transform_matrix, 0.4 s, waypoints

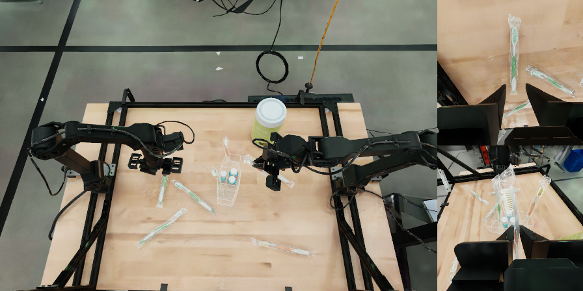R 27 -112 191, 11 75 -65, 99 -15 0, 7. L 24 227 88, -17 2 -98, -10 -100 0, 32. Camera -294 -10 1035, 42 2 -91, 2 -100 -2
right matrix: 0.098 0.989 0.112 0.027 0.646 -0.149 0.749 -0.112 0.757 -0.001 -0.653 0.191; gripper: 0.007
left matrix: 0.980 -0.098 -0.173 0.024 -0.097 -0.995 0.017 0.227 -0.174 0.000 -0.985 0.088; gripper: 0.032

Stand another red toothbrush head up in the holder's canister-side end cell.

right matrix: 0.067 0.987 0.144 0.067 0.279 -0.157 0.947 -0.025 0.958 -0.024 -0.286 0.219; gripper: 0.000
left matrix: 0.980 -0.098 -0.173 0.024 -0.096 -0.995 0.018 0.227 -0.174 -0.001 -0.985 0.088; gripper: 0.033
